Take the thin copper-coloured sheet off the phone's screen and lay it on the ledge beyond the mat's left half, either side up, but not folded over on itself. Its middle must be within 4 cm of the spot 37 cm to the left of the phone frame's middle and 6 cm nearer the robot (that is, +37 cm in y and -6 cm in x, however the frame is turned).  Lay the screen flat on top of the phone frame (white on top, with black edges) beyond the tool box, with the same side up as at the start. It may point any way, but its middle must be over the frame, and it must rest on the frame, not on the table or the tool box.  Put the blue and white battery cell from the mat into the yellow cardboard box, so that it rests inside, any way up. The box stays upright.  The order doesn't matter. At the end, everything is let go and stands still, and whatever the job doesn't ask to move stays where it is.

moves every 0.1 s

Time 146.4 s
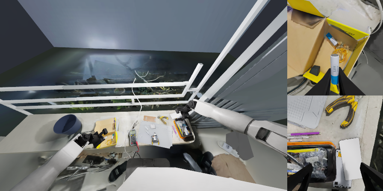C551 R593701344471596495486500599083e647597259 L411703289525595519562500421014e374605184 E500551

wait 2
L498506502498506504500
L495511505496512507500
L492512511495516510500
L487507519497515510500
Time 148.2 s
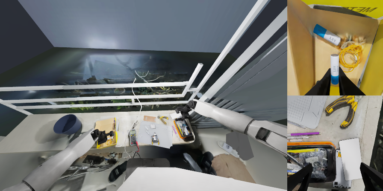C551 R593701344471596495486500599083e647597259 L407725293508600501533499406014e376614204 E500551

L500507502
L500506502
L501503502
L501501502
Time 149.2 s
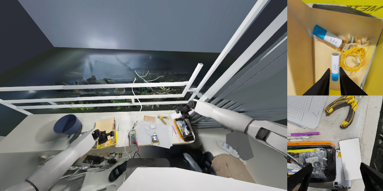C551 R593701344471596495486500599083e647597259 L408727293508600502532499405021e377615204 E500551

L500500500500500500509
hold
hold
hold
L500477499
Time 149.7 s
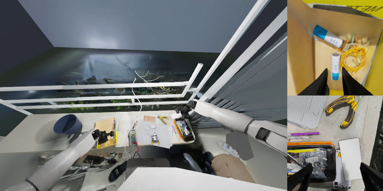C551 R593701344471596495486500599083e647597259 L408726293508600502532499405026e376613204 E500551

L500455499
L498444500502501497507
L494447500503501494507
L496460495503500490516
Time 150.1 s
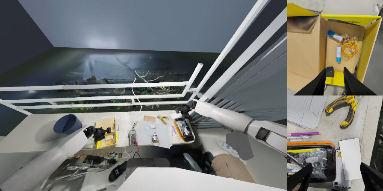C551 R593701344471596495486500599083e647597259 L408705296515599507532502405034e368602201 E500551

L499480490501501492513
L500486489501501492508
L503487492501500492500
L499492495501500496500
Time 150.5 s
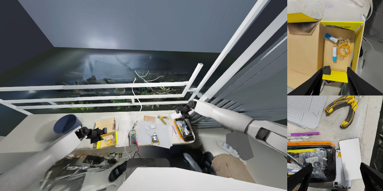C551 R593701344471596495486500599083e647597259 L408699293526596508532500405044e364594198 E500551

L498499498
hold
hold
hold
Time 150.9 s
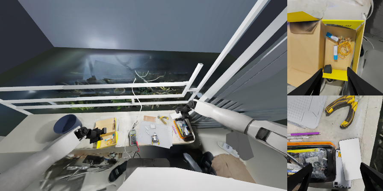C551 R593701344471596495486500599083e647597259 L407699293526596509532500405044e364593198 E500551

hold
hold
hold
hold
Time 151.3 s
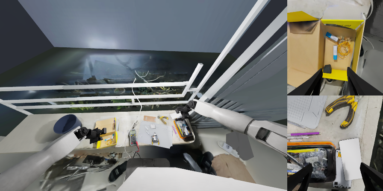C551 R593701344471596495486500599083e647597259 L407699293526596509532500405044e364593198 E500551

hold
hold
hold
hold
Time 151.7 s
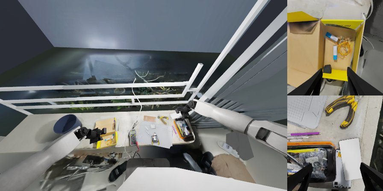C551 R593701344471596495486500599083e647597259 L407699293526596509532500405044e364593198 E500551

hold
hold
hold
hold
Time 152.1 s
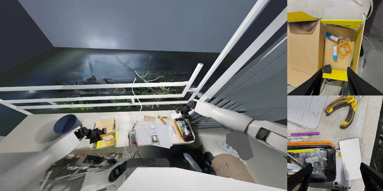C551 R593701344471596495486500599083e647597259 L407699293526596509532500405044e364593198 E500551

done
